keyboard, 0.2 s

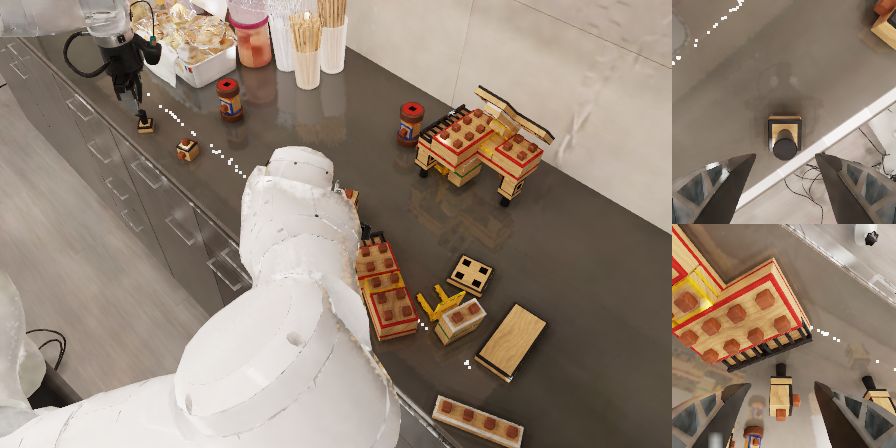R -14 675 524, 13 87 48, -96 0 27, 44. L -429 742 928, 0 100 0, 12 0 -99, 43. Camera 807, 0 78 63, 100 0 0

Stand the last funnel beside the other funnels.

L> f17
